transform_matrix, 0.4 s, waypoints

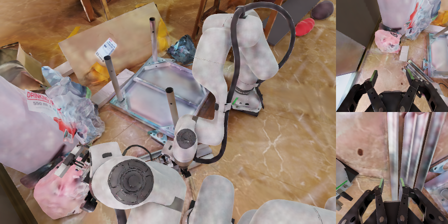R 161 196 68, 0 0 -100, 71 -70 0, 50. L 351 441 412, 50 0 -87, 0 -100 0, 85. Camera 100 490 1024, 22 -50 -84, -92 -40 0
right matrix: 0.701 0.713 -0.001 0.161 0.713 -0.701 -0.001 0.196 -0.002 0.000 -1.000 0.068; gripper: 0.050
left matrix: 0.867 0.005 0.498 0.351 0.006 -1.000 -0.001 0.441 0.497 0.004 -0.867 0.412; gripper: 0.085

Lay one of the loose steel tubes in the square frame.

right matrix: 0.702 0.712 -0.004 0.156 0.712 -0.702 -0.002 0.193 -0.005 -0.002 -1.000 0.013
left gripper: 0.086
